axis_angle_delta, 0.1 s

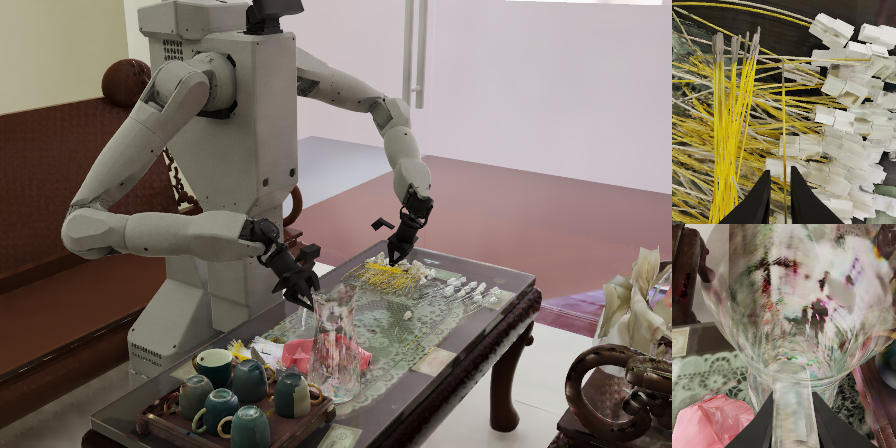R 512 -340 191, 82 -10 -57, -12 -99 0, 19. L 360 259 51, -37 -5 -93, -13 99 0, 13. Camera 1363 -1508 912, -53 77 -34, 82 57 0

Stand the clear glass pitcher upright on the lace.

right gripper: 0.0
left position: -0.2 -0.1 -0.1; rotation: -0.29 0.94 -0.18 0.3; gripper: 1.4
